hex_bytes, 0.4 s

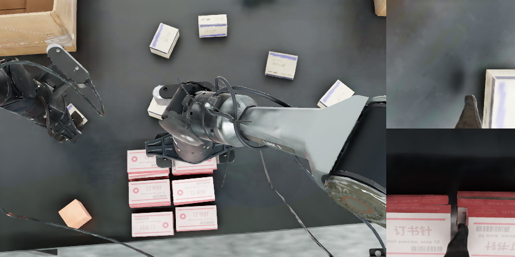R -27 802 208, 0 100 0, 100 0 6, 67. L -256 823 287, 11 99 12, 71 0 -70, 54. Camera 853, -4 95 31, 100 4 0

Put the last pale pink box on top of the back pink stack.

7FD7FC7FA7D98028102B48068007FE7F67F680B929
